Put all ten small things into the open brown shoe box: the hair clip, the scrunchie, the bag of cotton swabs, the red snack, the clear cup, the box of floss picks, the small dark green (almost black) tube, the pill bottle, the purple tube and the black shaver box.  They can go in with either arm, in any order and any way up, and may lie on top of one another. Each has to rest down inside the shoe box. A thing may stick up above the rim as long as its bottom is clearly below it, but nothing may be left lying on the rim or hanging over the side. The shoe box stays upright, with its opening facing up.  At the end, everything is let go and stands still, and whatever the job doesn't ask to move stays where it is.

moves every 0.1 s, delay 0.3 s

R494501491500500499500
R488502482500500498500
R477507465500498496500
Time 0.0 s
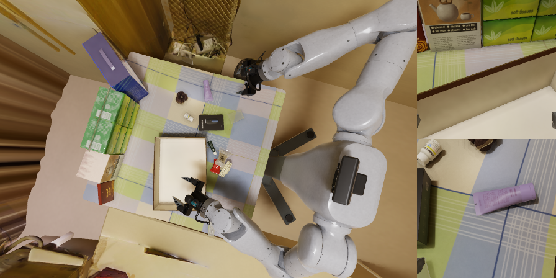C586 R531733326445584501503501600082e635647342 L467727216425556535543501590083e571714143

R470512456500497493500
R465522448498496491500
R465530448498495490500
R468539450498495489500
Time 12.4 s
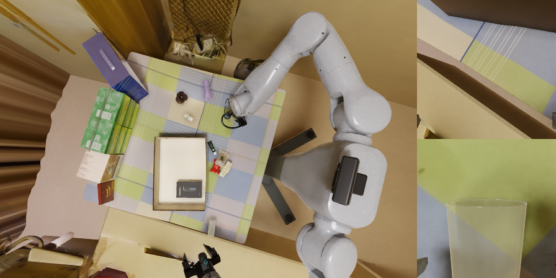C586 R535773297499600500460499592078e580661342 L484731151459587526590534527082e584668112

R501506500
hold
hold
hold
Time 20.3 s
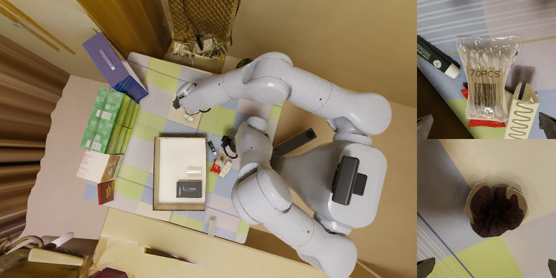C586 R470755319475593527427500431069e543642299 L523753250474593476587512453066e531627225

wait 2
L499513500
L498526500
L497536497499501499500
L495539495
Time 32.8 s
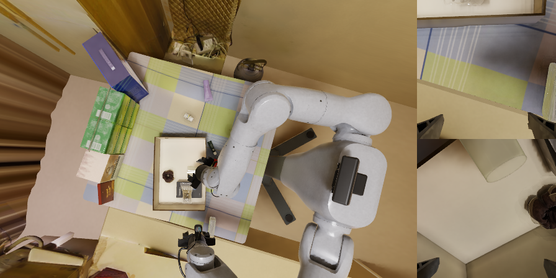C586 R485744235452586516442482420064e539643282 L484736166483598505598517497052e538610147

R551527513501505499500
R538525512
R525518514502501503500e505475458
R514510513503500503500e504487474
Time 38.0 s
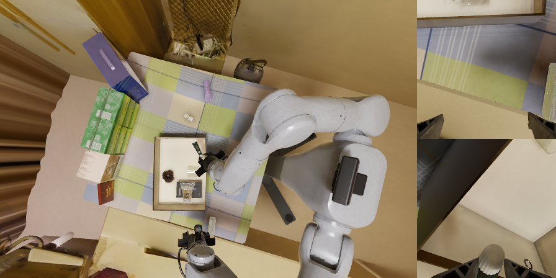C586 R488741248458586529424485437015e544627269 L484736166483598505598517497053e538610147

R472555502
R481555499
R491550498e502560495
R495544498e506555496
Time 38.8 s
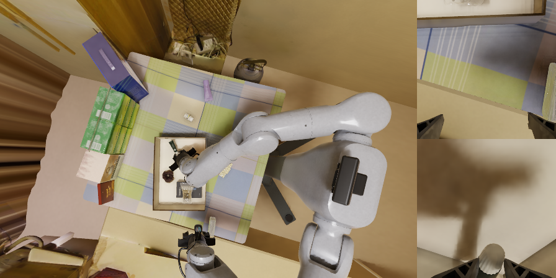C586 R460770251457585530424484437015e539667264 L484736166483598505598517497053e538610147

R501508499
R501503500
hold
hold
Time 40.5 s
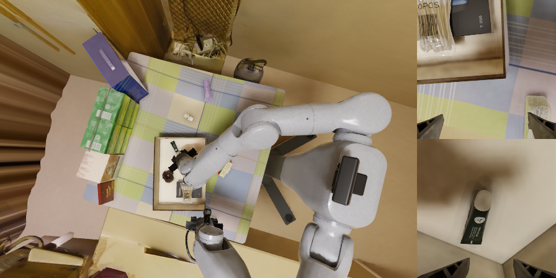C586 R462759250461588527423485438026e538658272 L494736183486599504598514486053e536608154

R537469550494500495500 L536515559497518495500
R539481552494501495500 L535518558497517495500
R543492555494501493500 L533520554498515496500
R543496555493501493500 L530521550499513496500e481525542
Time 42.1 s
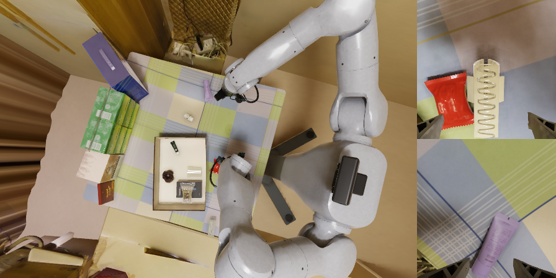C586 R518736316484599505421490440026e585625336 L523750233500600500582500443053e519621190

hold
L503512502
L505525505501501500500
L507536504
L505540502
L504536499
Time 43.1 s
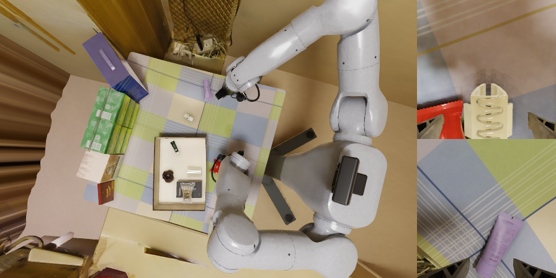C586 R519736317484599505420490440026e586626337 L524767236500600501582501443053e514635197

L500512499e503503516
L499507498
L499502498
hold
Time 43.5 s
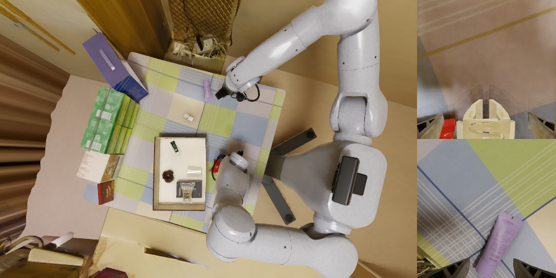C586 R519736317484599505420490440026e586626337 L525774236500600501582500443053e513640200

hold
L500500499499500500460
L500500499499500500460
L500500499500500500460
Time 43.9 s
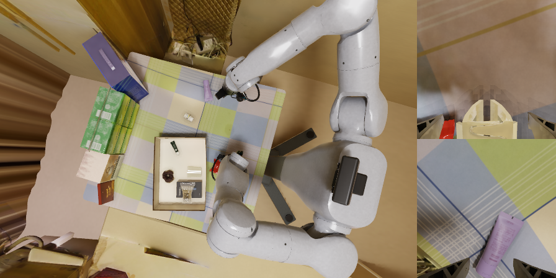C586 R519736317484599505420490440026e586626337 L525775236500600501582500443053e514640202

L499500499500500500474
L499500500500500500474
L500500500500500500474
L500489500
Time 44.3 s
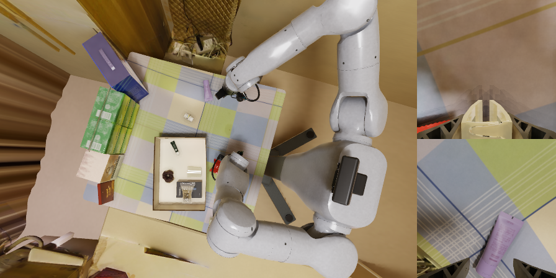C586 R519736317484599505420490440026e586626337 L525775236500600500582500442026e514640202

L500479500
L497460501
L496446501
L484439498
L476439495
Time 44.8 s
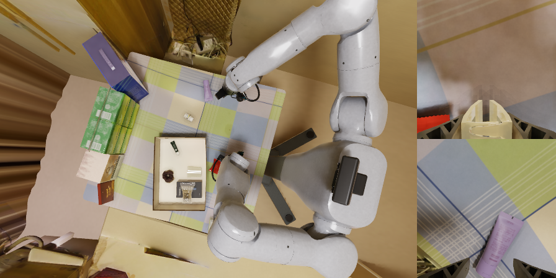C586 R519736317484599505420490440026e586626337 L525769235501600500582499442026e515634200

L460448490
L449459485
L439474480
L436485478
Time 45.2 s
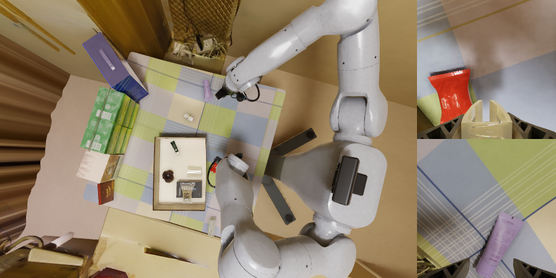C586 R519736317484599505420490440026e586626337 L519746232502600500581498442026e521617191

L436495476
L437500476
L439507476500500500490
L439512476
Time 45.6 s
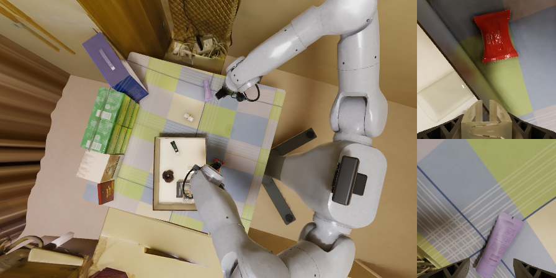C586 R519736317484599505420490440026e586626337 L495736225500600500581500442026e524613184

L444525477e478541499
L448535479e478550502
L462545485
L471550489
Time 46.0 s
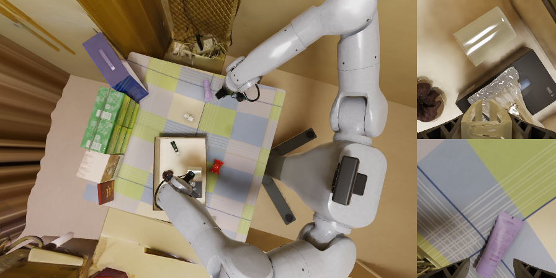C586 R519736317484599505420490440026e586626337 L470739215500600500581500441026e518623183

L484548494
L491543496
L495533500
L497526501
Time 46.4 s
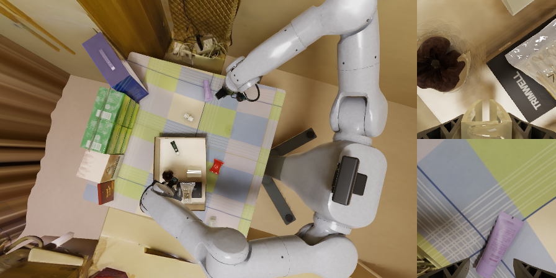C586 R519736317484599505420490440026e586626337 L455756209500600501581500442026e511642185

L499518502
L501515501
L500508501
L499503496497502501490
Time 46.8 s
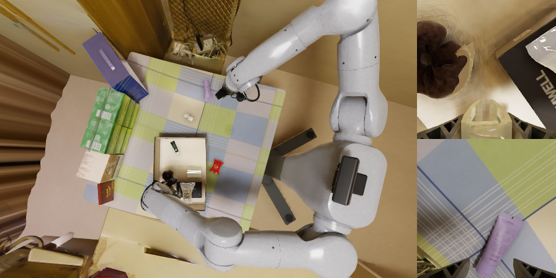C586 R519736317484599505420490440026e586626337 L452768208500600500581500442026e510654188

hold
hold
hold
hold
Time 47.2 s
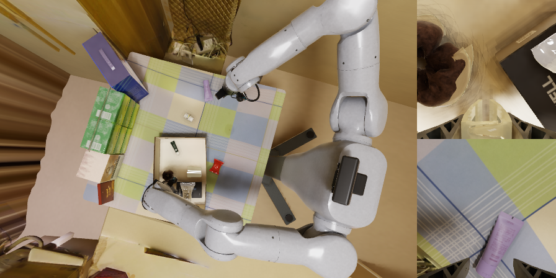C586 R519736317484599505420490440026e586626337 L452771208500600500581500442026e510656193

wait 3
L499499500500500500521
L499499500500500500521
L500499500500500500517
hold
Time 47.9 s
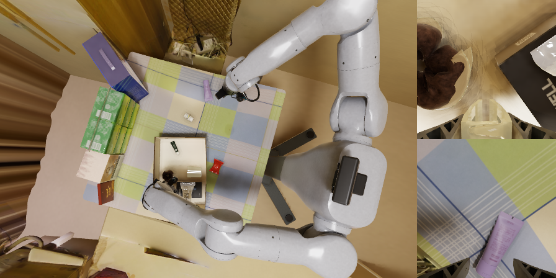C586 R519736317484599505420490440026e586626337 L452771208500600500581500441027e510656193

L500489500
L501479499
L504462493500496500500
L509450487500492500500
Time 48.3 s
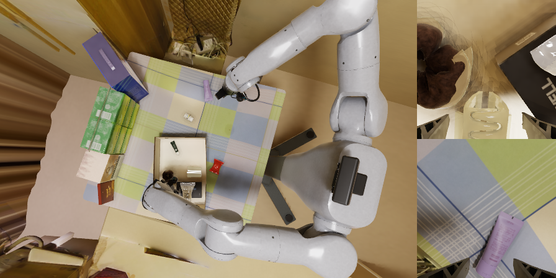C586 R519736317484599505420490440026e586626337 L453770208500600500581500441045e510654193

L520449476500488500500
L530455467500485500500
L540470459500482500500
L544481456501480500500
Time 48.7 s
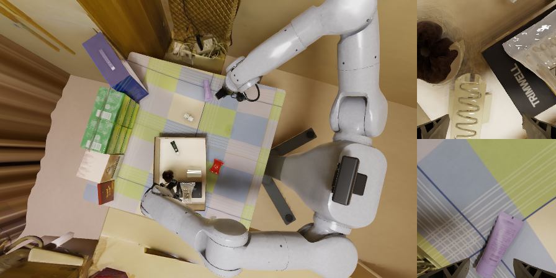C586 R519736317484599505420490440026e586626337 L456755205500600500585500447045e512639189

L549492453501480499500
L549497453500480499500
L549501454500482499500
L548503455501484500500
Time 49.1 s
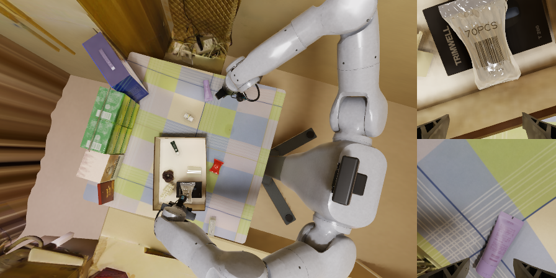C586 R519736317484599505420490440026e586626337 L469745191500600500595500468045e518621178

L545507458501489499500
L542510462501494499500
L531513472
L524514480
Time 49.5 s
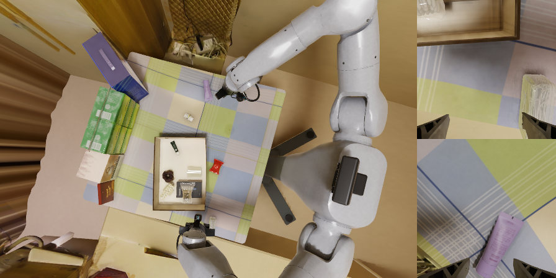C586 R519736317484599505420490440026e586626337 L490745169499600499600500494045e527613163

L512508490e502505488
L506504497e502503492
hold
hold
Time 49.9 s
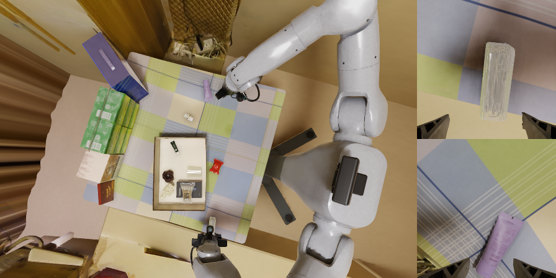C586 R519736317484599505420490440026e586626337 L501750158500600500600500497045e530613156

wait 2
L502513503500504500507
L504525505500509500507
L507536505500508499500
L506540504500505499500
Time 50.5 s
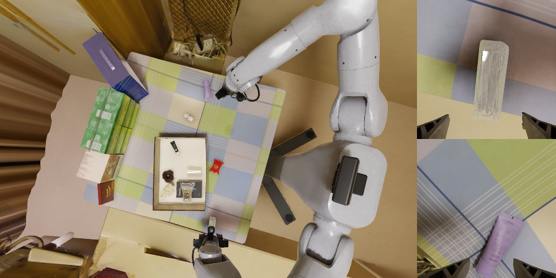C586 R519736317484599505420490440026e586626337 L501751158500600500600500497047e530615154

L505537502
L504531500
L503523500e493521494
L503517500e496517494
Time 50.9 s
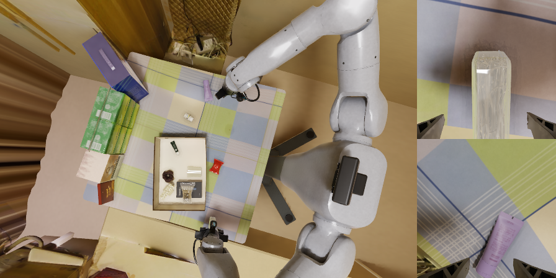C586 R519736317484599505420490440026e586626337 L502763160499600500599501487052e524623155

L502514501
L501513499
L501508499
L501503500
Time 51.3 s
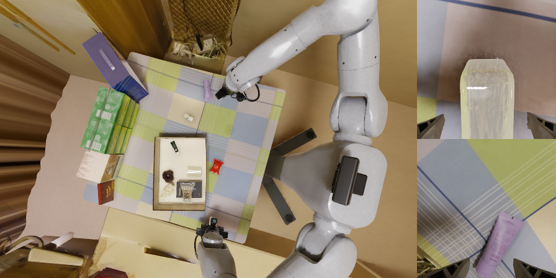C586 R519736317484599505420490440026e586626337 L503773160500600500599500487052e520632153

hold
hold
hold
L501501500500500500460
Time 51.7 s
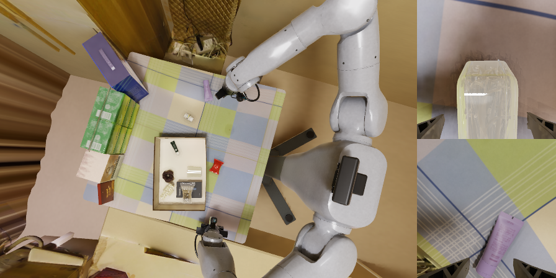C586 R519736317484599505420490440026e586626337 L503775160500600500599500487052e519634153

L500500500500500500460
L500500500500500500461
L500500500500500500473
L500500500500500500473
L500500500500500500472
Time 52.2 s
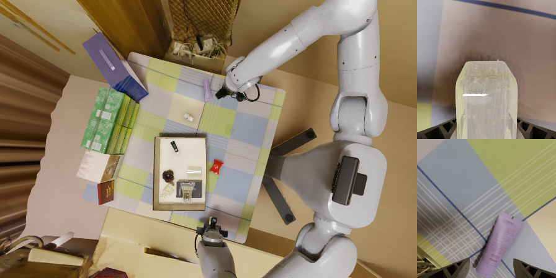C586 R519736317484599505420490440026e586626337 L503775160500600500599500487028e519634153

L500488500
L500477500
L497457502
L496442503
L488436513500499501490
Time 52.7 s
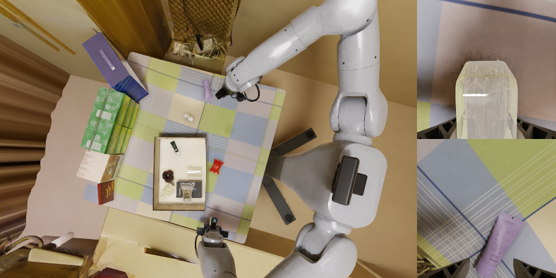C586 R519736317484599505420490440026e586626337 L503773160500600500599500487028e521631153

L483436522e531458503
L474448536500499502490e519472508
L467459549501498503490
L465476556500499502490
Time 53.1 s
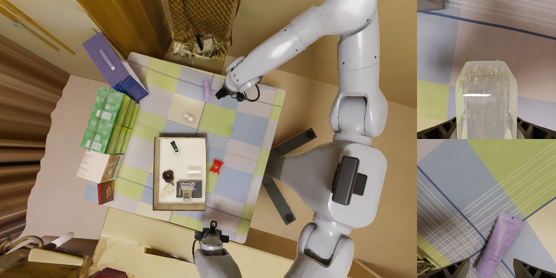C586 R519736317484599505420490440026e586626337 L502751164502600500599498488028e529616155

L463488559500499501490
L466498560500499500490
L465500560499499500490
L466505560499499500490
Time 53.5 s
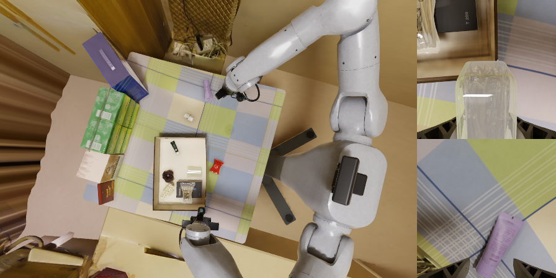C586 R519736317484599505420490440026e586626337 L490737183500600501600500492028e530610162

L466510560e476530538
L470524555500499500490e476540537
L473537552
L482549536499499500490
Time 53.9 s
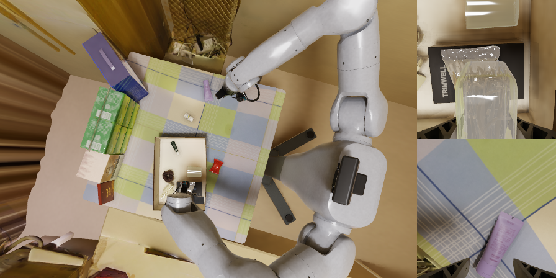C586 R519736317484599505420490440026e586626337 L476737208500600500600500495028e521618178

L489555525
L496552512
L499546507
L500534503
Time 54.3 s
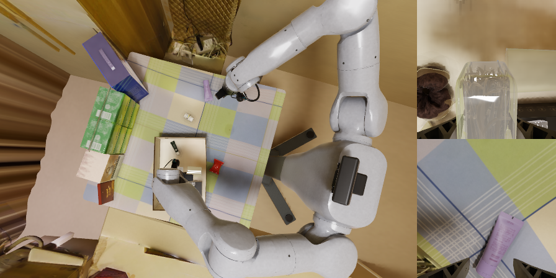C586 R519736317484599505420490440026e586626337 L466752225500600500600500497028e513635191

L501526501
L500518501
L501515500
L500508500
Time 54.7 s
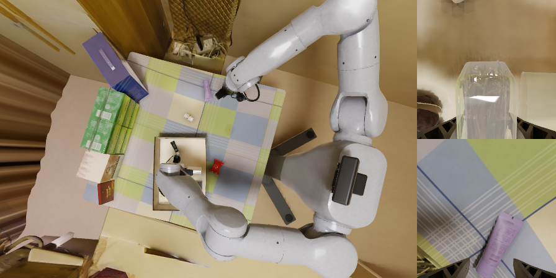C586 R519736317484599505420490440026e586626337 L465768228500600500600500497028e511650197

L500503500e501501506
Le501498506
L499499499
L498498500
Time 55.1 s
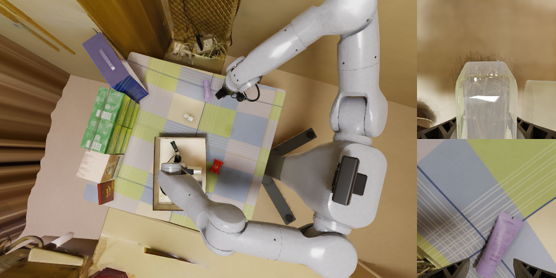C586 R519736317484599505420490440026e586626337 L465773228500600500600500497028e511654198

L499498500
L499499500
hold
hold
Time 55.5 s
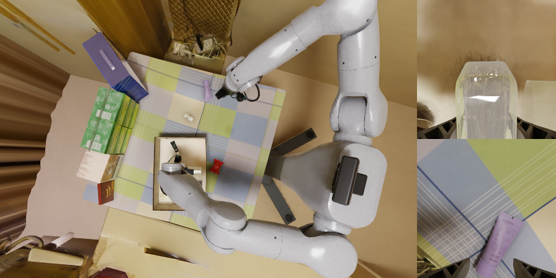C586 R519736317484599505420490440026e586626337 L465773228500600500600500497028e511654199

hold
L500500500501499500514
L500499501501499500512
L500499500500500500510
hold
L501489500
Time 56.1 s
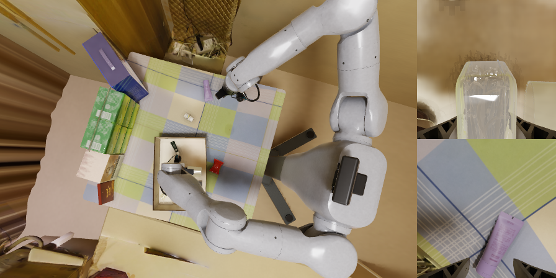C586 R519736317484599505420490440026e586626337 L465773228500600500600500497033e511654199

L501478500
L505458501498504503500e507454504
L511444503496508506500e513438505
L526442506491515511500
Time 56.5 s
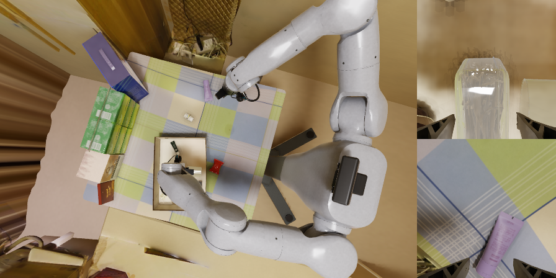C586 R519736317484599505420490440026e586626337 L465770228500600500600500496038e512650199

L540448509489519513500
L558468514486522512500
L565484514484523513500
L572501515484521510500
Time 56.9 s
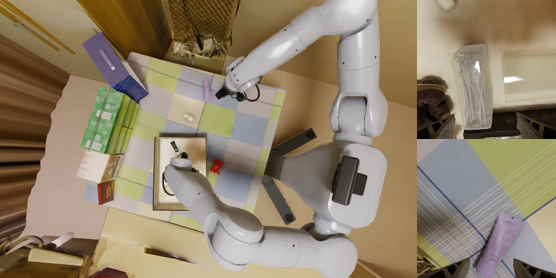C586 R519736317484599505420490440026e586626337 L472750229488599492598510482038e518629202

L570509515485519509500e519505539
L563518514489513505500e509518532
L560526513494507501500
L543525509498504500500
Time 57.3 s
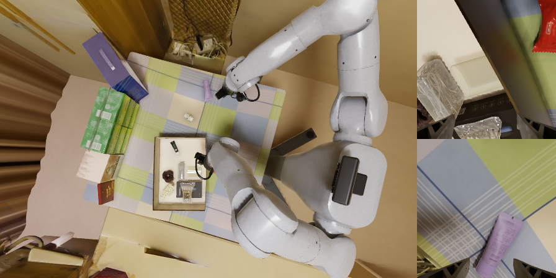C586 R519736317484599505420490440026e586626337 L497745235465591478585521452038e530618214

L532523506499503498500
L515513502
L506505501
hold
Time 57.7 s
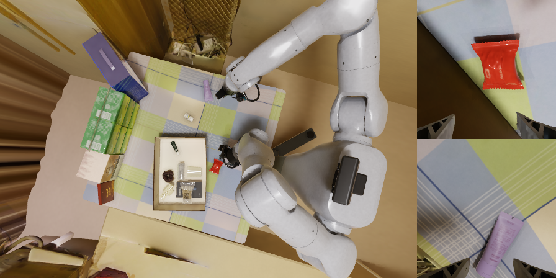C586 R519736317484599505420490440026e586626337 L517753239460588475579520443038e532625225

hold
hold
L498510499500499500525
L496519498500499500525
L494525495499500499514
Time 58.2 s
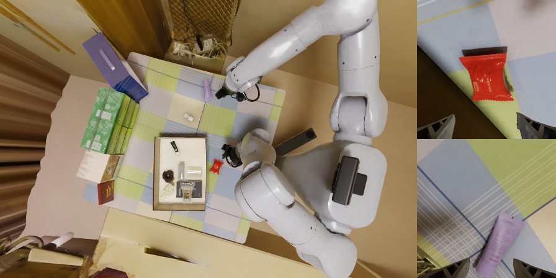C586 R519736317484599505420490440026e586626337 L519755240461588475579519442038e532628227

L492526495
L491526493e489525499
L492526492e489525497
L492524491
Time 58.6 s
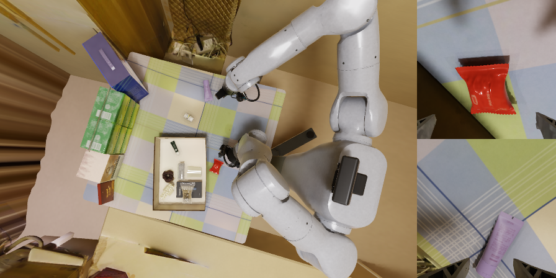C586 R519736317484599505420490440026e586626337 L517763239461588474579518442062e531634228

L491522493
L492517494
L495513494
L496511495
